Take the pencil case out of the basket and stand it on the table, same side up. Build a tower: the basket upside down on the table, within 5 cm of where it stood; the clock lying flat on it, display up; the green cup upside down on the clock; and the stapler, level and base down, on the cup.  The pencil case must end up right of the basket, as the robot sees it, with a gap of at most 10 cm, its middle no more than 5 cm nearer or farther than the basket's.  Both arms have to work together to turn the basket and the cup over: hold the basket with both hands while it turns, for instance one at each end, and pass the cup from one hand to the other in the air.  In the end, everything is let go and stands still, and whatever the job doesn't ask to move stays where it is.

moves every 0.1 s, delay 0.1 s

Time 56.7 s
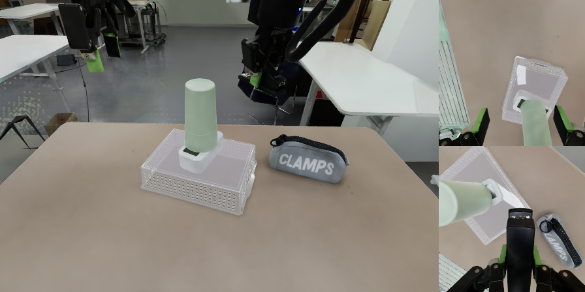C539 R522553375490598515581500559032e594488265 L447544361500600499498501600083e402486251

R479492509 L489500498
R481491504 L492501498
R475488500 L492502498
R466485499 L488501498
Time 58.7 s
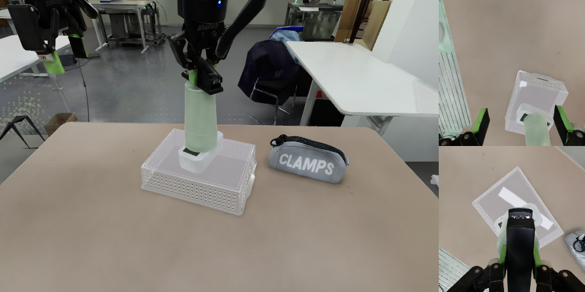C539 R491552371490598514581500559035e582494277 L432544358500600499498501600083e399486244

R499503500500500500524
R499494499500500500515
R501487498500500500507
R503474495
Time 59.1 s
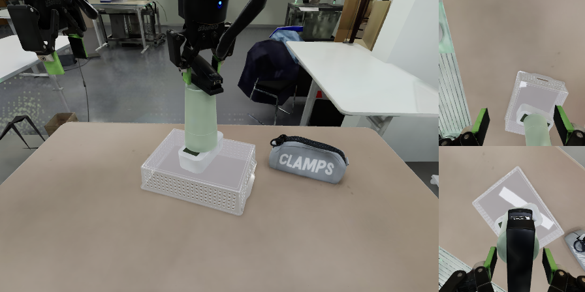C539 R491551371490598514581500559063e582494277 L432544358500600499498501600083e399486244

R505469493
R504474494
R504480493
R504485494
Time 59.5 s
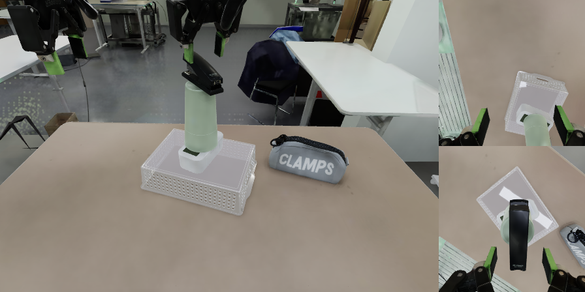C539 R493540369490598514581500558062e582494276 L432544358500600499498501600083e399486244

R505484492
R505487493
R503491495
R502494498
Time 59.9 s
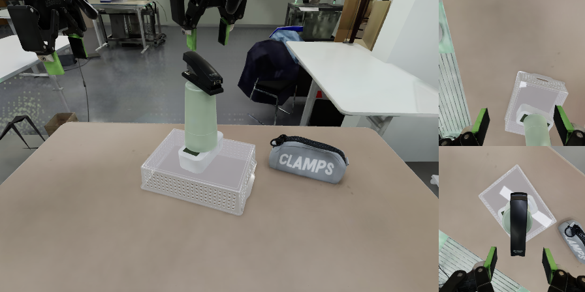C539 R495534366490598514581500558062e583493274 L432544358500600499498501600083e399486244

R502495497
R502496497
R503495496
R503495496
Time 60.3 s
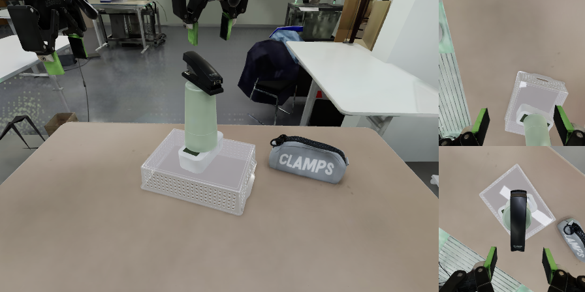C539 R495531365490598514581500558062e584492274 L432544358500600499498501600083e399486244

R503495496
R501498498
R500500499
hold
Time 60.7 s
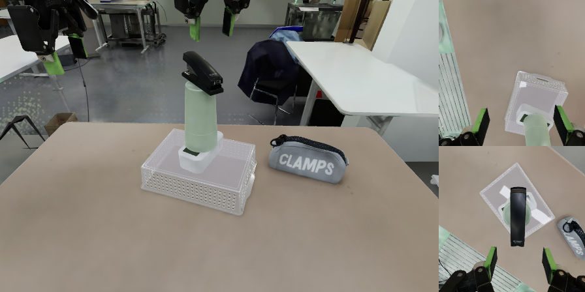C539 R496529364490598514581500558062e584492273 L432544358500600499498501600083e399486244

hold
hold
hold
hold
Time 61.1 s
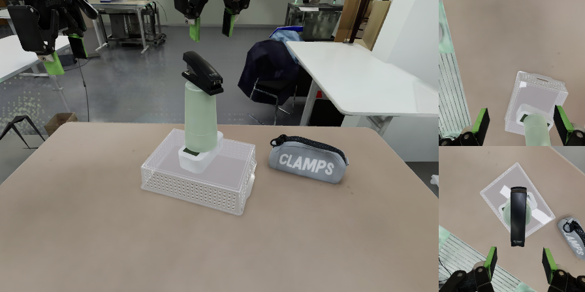C539 R496530364490598514581500559062e584492273 L432544358500600499498501600083e399486244

hold
hold
hold
hold
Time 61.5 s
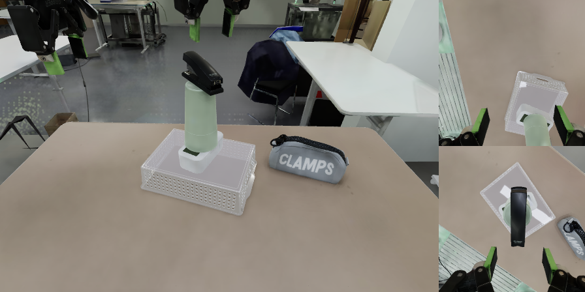C539 R496530364490599514581500559062e584492273 L432544358500600499498501600083e399486244

hold
hold
hold
